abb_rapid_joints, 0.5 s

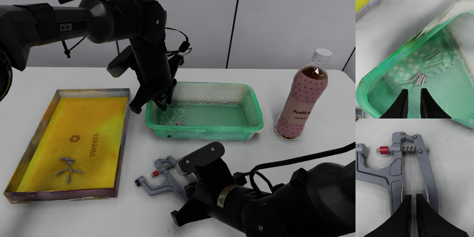R joints 55 112 -34 34 -29 -15, 264 -29 20, 59 39 -71, 55 -83 0, 4. L joints -33 130 -113 2 61 -88, 449 33 90, 23 -13 -96, 79 -56 26, 12. Camera 15 2 445, 73 0 -68, 1 -100 1
T_ROB_R: MoveAbsJ [55.4,112.0,-33.6,33.6,-29.4,-14.7], vmax, fine, tool0;
T_ROB_R: g_MoveTo 3.8;
T_ROB_L: MoveAbsJ [-32.6,130.2,-112.9,2.1,60.5,-87.6], vmax, fine, tool0;
T_ROB_L: g_MoveTo 11.7;

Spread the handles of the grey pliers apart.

T_ROB_R: MoveAbsJ [47.3,111.4,-31.0,11.5,-28.7,-5.9], vmax, fine, tool0;
T_ROB_R: g_MoveTo 28.2;
T_ROB_L: MoveAbsJ [-27.2,119.7,-96.1,1.9,57.9,-92.1], vmax, fine, tool0;
T_ROB_L: g_MoveTo 10.7;
